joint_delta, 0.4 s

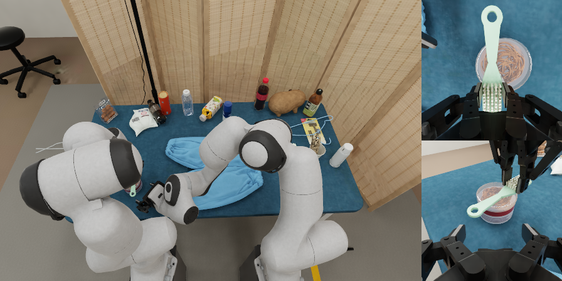R joints 14 41 49 -129 -158 139 91, 269 320 69, 47 70 -54, 83 -55 2, 85. L joints 18 -2 3 -161 -2 162 150, 366 387 88, 7 1 -100, -13 99 0, 30. Camera -154 27 1102, 57 0 -82, 1 -100 1

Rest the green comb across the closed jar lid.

R473461525465513509519501 L498500501491472520530471
